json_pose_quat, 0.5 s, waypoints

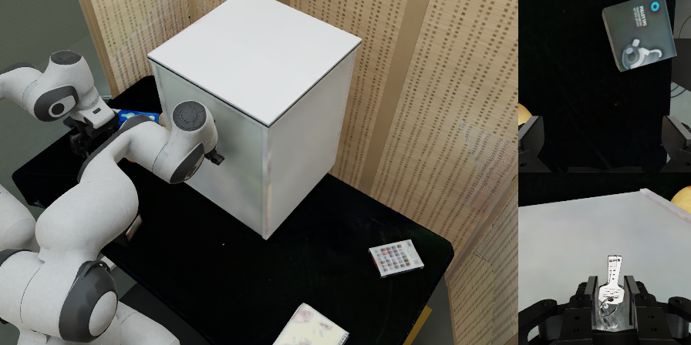R 470 -47 365, 34 30 -89, -1 95 31, 20. L 320 247 300, -2 0 -100, -100 -2 2, 85. Camera -79 -693 1353, 47 39 -79, 64 -77 0
{"right": {"position": [0.470, -0.047, 0.365], "rotation": [0.173, 0.021, 0.972, 0.156], "gripper": 0.020}, "left": {"position": [0.320, 0.247, 0.300], "rotation": [0.008, 0.713, -0.701, -0.009], "gripper": 0.085}}

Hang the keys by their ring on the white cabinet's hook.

{"right": {"position": [0.467, -0.048, 0.357], "rotation": [0.172, 0.021, 0.972, 0.155], "gripper": 0.000}}
